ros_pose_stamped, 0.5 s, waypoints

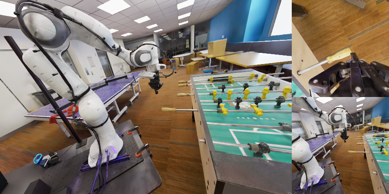R 432 54 283, 0 3 -100, -32 95 2, 0. Camera 109 -543 569, 33 85 -41, 88 -43 -20
pose: {position: {x: 0.4318, y: 0.0539, z: 0.2834}, orientation: {x: -0.163, y: 0.987, z: 0.013, w: 0.002}}
gripper: {position: 0.0000}

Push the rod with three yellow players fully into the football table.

pose: {position: {x: 0.4508, y: 0.1272, z: 0.1289}, orientation: {x: -0.349, y: 0.932, z: -0.089, w: 0.036}}
